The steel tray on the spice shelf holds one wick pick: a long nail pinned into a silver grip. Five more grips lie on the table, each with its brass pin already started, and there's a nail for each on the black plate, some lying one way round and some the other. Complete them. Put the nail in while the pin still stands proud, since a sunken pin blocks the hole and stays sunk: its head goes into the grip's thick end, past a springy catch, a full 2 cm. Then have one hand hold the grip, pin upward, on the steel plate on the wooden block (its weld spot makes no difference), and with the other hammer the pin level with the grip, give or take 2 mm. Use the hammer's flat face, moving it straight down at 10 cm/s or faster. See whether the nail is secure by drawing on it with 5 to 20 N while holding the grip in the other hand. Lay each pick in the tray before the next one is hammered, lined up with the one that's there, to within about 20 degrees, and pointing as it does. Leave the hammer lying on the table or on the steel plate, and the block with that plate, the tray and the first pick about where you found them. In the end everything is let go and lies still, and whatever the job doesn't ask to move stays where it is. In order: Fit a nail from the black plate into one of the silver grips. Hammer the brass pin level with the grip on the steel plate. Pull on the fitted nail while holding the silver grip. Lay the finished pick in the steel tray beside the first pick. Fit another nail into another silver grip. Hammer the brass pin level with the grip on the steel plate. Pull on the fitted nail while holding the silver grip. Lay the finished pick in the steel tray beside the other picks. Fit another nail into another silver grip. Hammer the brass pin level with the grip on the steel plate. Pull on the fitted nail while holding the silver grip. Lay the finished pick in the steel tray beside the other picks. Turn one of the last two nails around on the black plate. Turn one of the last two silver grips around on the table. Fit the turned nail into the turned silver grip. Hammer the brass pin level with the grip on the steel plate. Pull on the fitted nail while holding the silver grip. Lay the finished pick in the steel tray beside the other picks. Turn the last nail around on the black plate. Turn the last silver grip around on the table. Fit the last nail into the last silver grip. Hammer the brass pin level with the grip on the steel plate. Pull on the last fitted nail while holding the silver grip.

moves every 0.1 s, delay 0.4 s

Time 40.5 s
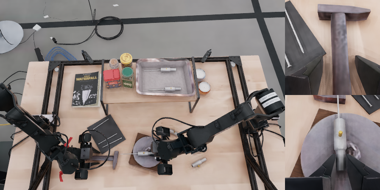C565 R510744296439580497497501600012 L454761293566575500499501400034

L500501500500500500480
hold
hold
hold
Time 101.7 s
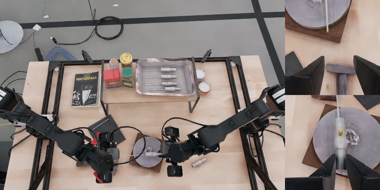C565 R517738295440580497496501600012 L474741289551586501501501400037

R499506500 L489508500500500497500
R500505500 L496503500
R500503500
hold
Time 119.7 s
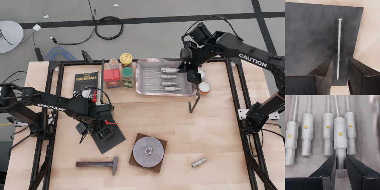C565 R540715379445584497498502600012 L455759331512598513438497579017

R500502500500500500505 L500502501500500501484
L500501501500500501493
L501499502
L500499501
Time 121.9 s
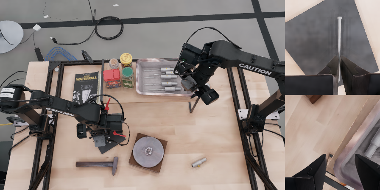C565 R546708344483597484439503579037 L459753319496600504403497478002

R513539451519465493512 L507503497506449507499
R512541453520465495508 L507504504507451507499
R512541455520467498512 L505508507505464505499
R511540456519468500508 L503510506504476503499
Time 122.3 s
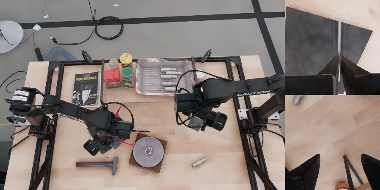C565 R553719320505600503409503541053 L461753313485599500443491418002

R510539458517469502511 L502510504502490502499
R509539459517470503508 L502508501501497500499
R507529469512478504507 L501504500500500500514
R504519479508485503500 L500501500500500500508
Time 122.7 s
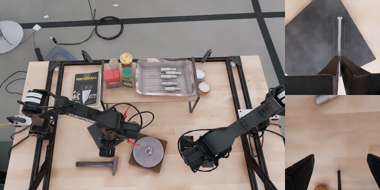C565 R560736300502595532400504495068 L462755314477597498498497400002

R501508492504493502500 L500498500500500500513
R500503497 L500496500500500500507
L501491500500500492506
L499489500500500485500
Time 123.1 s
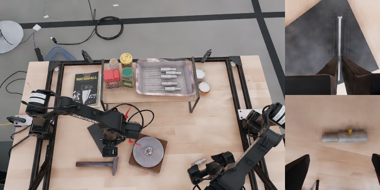C565 R565750285483587547408503460078 L463758314476597498504498400007

L499490500500500473500
L498491500500500464500
L498494500500500469500
L499496500500500479500
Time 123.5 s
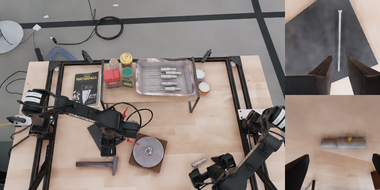C565 R565751284480585548410503457079 L462755314482598498504498400017

L499497500500500490500
L499499500
hold
hold
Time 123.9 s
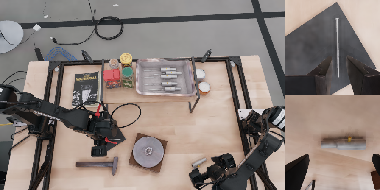C565 R565751284480585548410503457079 L461753314522598500503499400017

hold
hold
R497504503
R495508505500501500500
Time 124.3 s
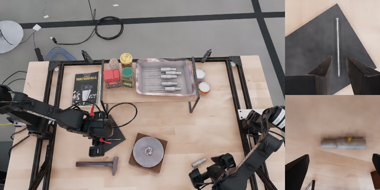C565 R565751284480585548410503457079 L461753314528596500503499400017

R494515507
R494519506
R497515504
R499508502
R500503501500501500460
R501502501500501500460
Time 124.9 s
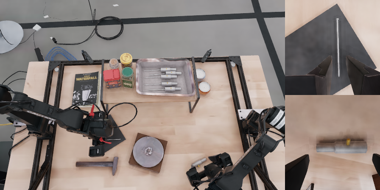C565 R563755286481585548409503458079 L461753314528596500503499400017

R500501500500500500460
R501501500500500499460
R501501500500500499460
hold
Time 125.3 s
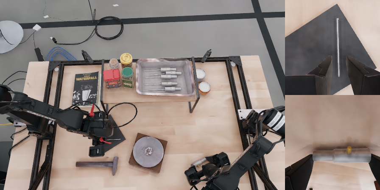C565 R563758287480585548409503458068 L461753314528596500503499400017

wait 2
R500497500498501499490
R500492501496501498490
R501487499485504494490
R502485499475507491490
R502488499466510489490
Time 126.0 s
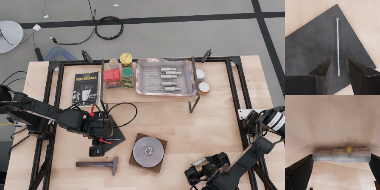C565 R563758287481586548409503458068 L461753314528596500503499400017

R502492498462511488490
R502496498459512489490
R502497498459512491490
R502501498459511494490
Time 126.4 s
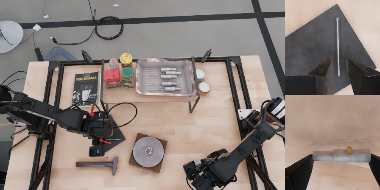C565 R563753287494596527406504465068 L461753314528596500503499400017

R501503498459511495490
R500508499461511497490
R500510499463510498490
R500511499474507500490
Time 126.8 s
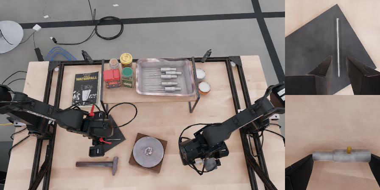C565 R563751287510595472402504480068 L461753314528596500503499400017

R500511499484504501490
R500508500494501500490
R500504500
R500502500500500500514
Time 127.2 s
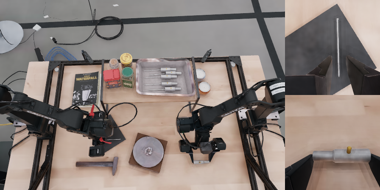C565 R563754288507568427400503494068 L461753314528596500503499400017

R500502500500500500513
R500501500500500500511
hold
hold
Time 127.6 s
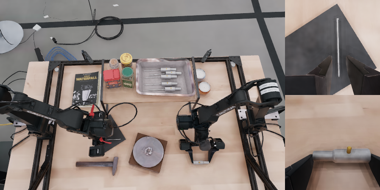C565 R564756288505561421400503496068 L461753314528596500503499400017

hold
hold
hold
hold
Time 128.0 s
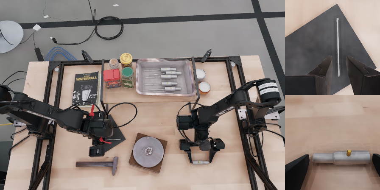C565 R564757288505561421400503496079 L461753314528596500503499400017

R499493499500501501500
R499487499
R502483500502512500494
R503481500504522499494
R504487499505535498486
R504493499506541498489
R506498500506546497484
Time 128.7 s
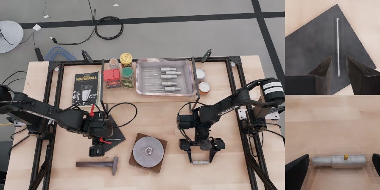C565 R563753288502561421400501499078 L461753314528596500503499400017

R505498502506546496489
R506499502504546495483
R506499502504546495488
R507500502503545494484
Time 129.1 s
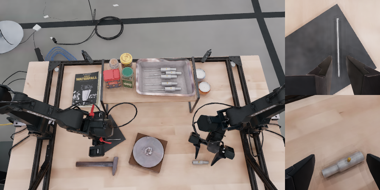C565 R565749288468568434411503545062 L461753314528596500503499400017

R506498502502544495489
R506499502501533496490
R504499501501522497495
R502501501501510498500
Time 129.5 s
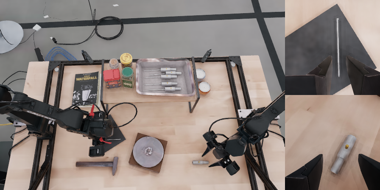C565 R568749290442575470455501589041 L461753314528596500503499400017

hold
hold
hold
hold
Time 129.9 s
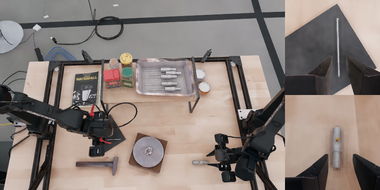C565 R571749291439579497495500600029 L461753314528596500503499400017

R499505499 L504504500
R497510498 L506510500
R496517498 L508516500500499500500
R497521497500501500500 L508520500
R498515498 L504516499
R500508499 L500510500
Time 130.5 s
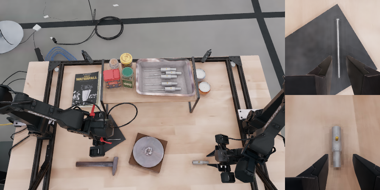C565 R570750291439579498496500600029 L462754314528596500503499400017

R500504500500500500471 L500504501500499500483
R500503500500500500471 L501502501500500501483
R499500500500500501484 L500501500500500501493
R500500501500500500489
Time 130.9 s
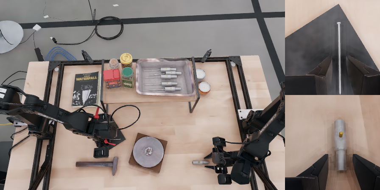C565 R570756290439579498497500600029 L464760314528596500504499400017

R501501501500500500489 L499502500
R501501500500501500489 L499502501
hold
hold
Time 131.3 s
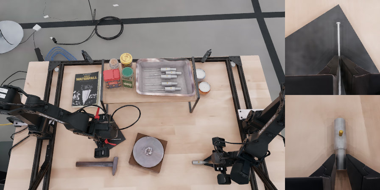C565 R569757290438579498497500600011 L465760314528596500504499400002

hold
hold
R499494500 L499495500
R498488500 L500490499
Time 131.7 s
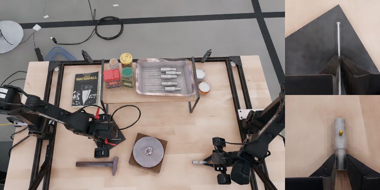C565 R569757290438579499498500600011 L465760314528596500504499400002

R484480502 L510478490
R471474503 L519468482
R455472505 L530464470500500498499
R446474506500499500490 L535466464500501498499
R441475507 L538465461
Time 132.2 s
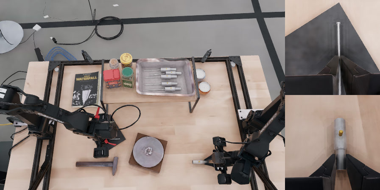C565 R568754290439579499498500600011 L465758314526596500504499400002

R441475507 L538466463499500498499
R442476507500499501490 L536474471
R444477507 L534482479
R458482504 L525491490
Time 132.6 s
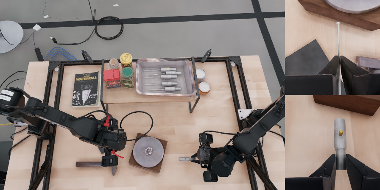C565 R550745291439580498497500600011 L477745302528596501503500400002

R472488503 L517496497
R487495501 L508500499
R496498501 L503499500
hold
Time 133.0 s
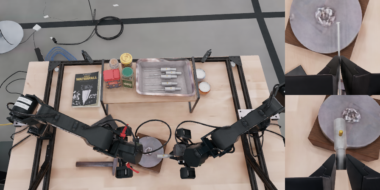C565 R528736293439579498496500600011 L492737293529596500504499400002

hold
hold
L501500499500501501499
L502500499500502503499
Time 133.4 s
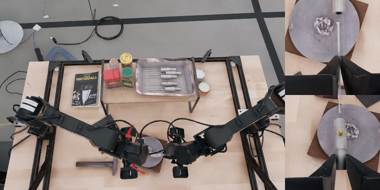C565 R523734293439580497496500600011 L495736292529596501504499400002

L506500499
L508500499
L509500500
L509500500
L509500499
L509500499
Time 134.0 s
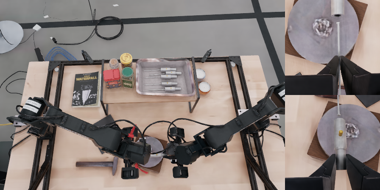C565 R523734293439580498496500600011 L496736292527596500502499400002

L508500499
L508500500
L508500500
L509500499
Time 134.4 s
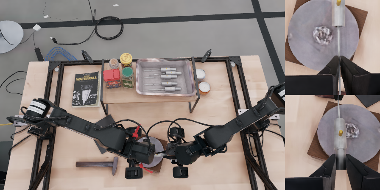C565 R523734293439579498496500600011 L499737292527596500503499400002

L506501499
L502500500
hold
hold
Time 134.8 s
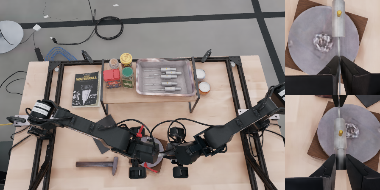C565 R523734293439580498496500600011 L503737292526596500502499400002

hold
L501499500500500500514
L501499500500500500507
L499499500500500500513
L497499499500500500507
L492493500500500499516
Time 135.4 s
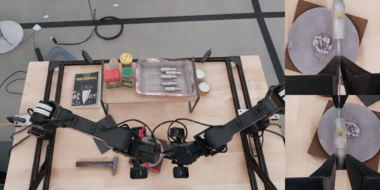C565 R523735293440580497496500600011 L503737292526597500502499400003

L487487500501500498511
R500501500 L471493498500500495513
R499502500 L458502497500500491507
R493505502 L449513496500501487507
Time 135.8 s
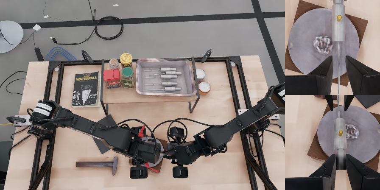C565 R523734293439579498496500600011 L503736292527596500502499400018

R487507504 L447519495500501486500
R480511506 L446526495499501485505
R476514507 L446529495499500485500
R477514506501500500490 L449531496500500486505
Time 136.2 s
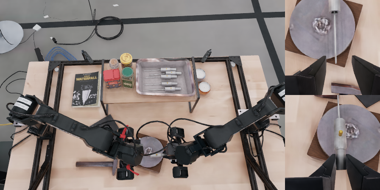C565 R523735293439580498496500600011 L490734291536593500501500400033

R481512506 L452531497500500486500
R489509503 L465523497499500489500
R495508502 L476516498499501493500
R498506500 L490507500500500497500
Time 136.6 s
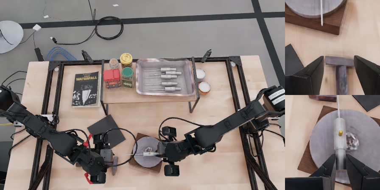C565 R515740296440580498496500600011 L469744288555584500500501400038

R499504500 L496502500
hold
hold
hold
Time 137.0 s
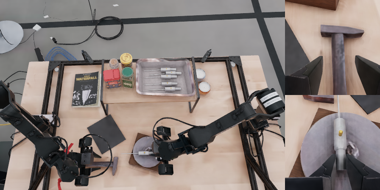C565 R511743297440580498497499600011 L457752287566575500499501400040

hold
L503505500
L505510499
L506517499500499500500
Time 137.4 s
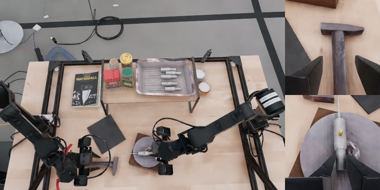C565 R511744297439579498497499600012 L456753287566575500499501400040

L506521500
L503516500
L500510500
L499505501501500500460
L500502500500500500460
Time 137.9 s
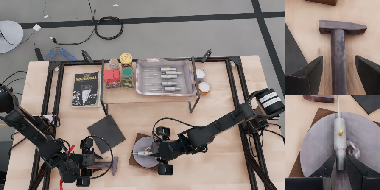C565 R511744296439579498497499600011 L458757287566575501500501400040

L500501500500499500473
L499501501500500501480
L500500501500500501480
L500501500500500500480
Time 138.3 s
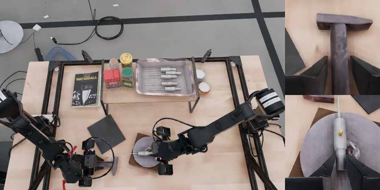C565 R511744296439579498496499600011 L459761287566575501500501400025

hold
hold
hold
hold
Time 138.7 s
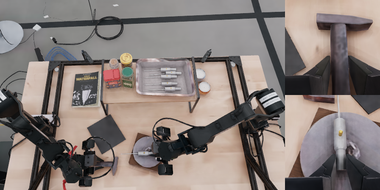C565 R511744296439579498496499600011 L459761287566575501501501400022

L499493500
L499486500
L500470499491496495490
L501456499482492490490
L505451501471490487490
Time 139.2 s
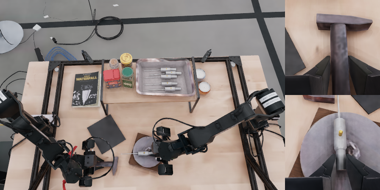C565 R511744296439579498496499600011 L459761287566575501501501400022

L509452502464489486490
L521459502459490488490
L532465501457492490490
L541472501454496493490
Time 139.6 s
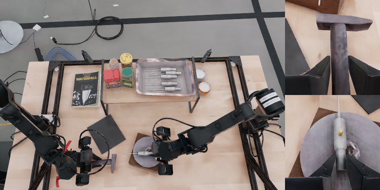C565 R511744296439579498496499600011 L458749287572569495507485401022

L545475501453499495490
L546478502453502499490
L547480501454505501490
L536484501465505501490
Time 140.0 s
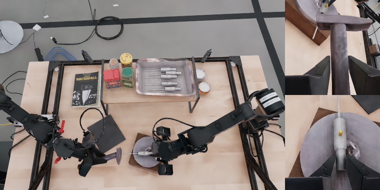C565 R511744296439579498496499600011 L468735287584547474514434426022

L524488500477504501490
L512494500490502500490
L504497499496501500490
L500498499
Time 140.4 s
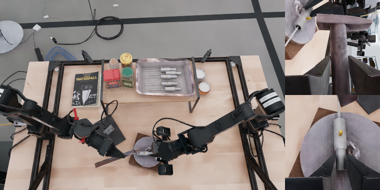C565 R511744296439579498496499600011 L486728288585520452513403481022

L501498500
L501498500
L501498500
L501498500
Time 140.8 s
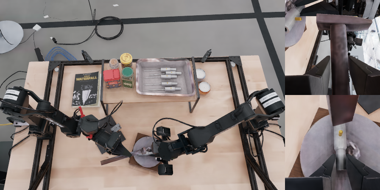C565 R511744296439579498496499600011 L491727288584514448513401496022

hold
hold
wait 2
L500494501
L501489503
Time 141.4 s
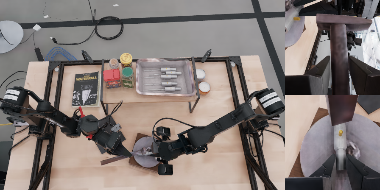C565 R511744296439579498496499600011 L491727288584513447513401496022

L501489503
L500491501
L500527500
L500560500
L499545500
L499513500
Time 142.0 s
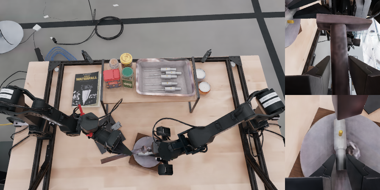C565 R511744296439579498496499600011 L491723289584513448513401496022

L499483500
L499461501
L499469500
L500488500
